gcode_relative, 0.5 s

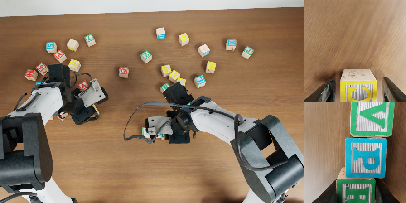R 260 -31 17, -4 33 -94, 100 5 -2, 29. L 346 222 19, 14 -30 -94, -86 -51 3, 46. Camera 32 18 912, 36 0 -93, -3 -100 -1

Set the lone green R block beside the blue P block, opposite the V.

T1 G91 G1 X-0.2 Y1.1 Z-0.1 A-0.2 B0.0 C-0.2 S16.4
T2 G91 G1 X-0.1 Y0.6 Z0.5 A0.0 B0.0 C0.0 S45.9
